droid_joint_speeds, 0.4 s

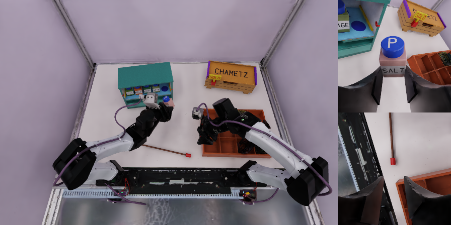R joints 35 64 51 -44 -35 -20, 150 -87 165, 3 73 -69, 92 -28 -26, 40. L joints -44 73 29 33 -18 -29, 306 60 175, 89 -43 -18, -32 -85 42, 38. Camera -159 29 954, 49 3 -87, 1 -100 -2

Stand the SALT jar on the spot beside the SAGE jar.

[0.42, -0.23, -0.25, 0.00, 0.57, -0.05, 0.56, -0.13, 0.58, 0.19, 0.47, -0.69, 0.50, 1.00]
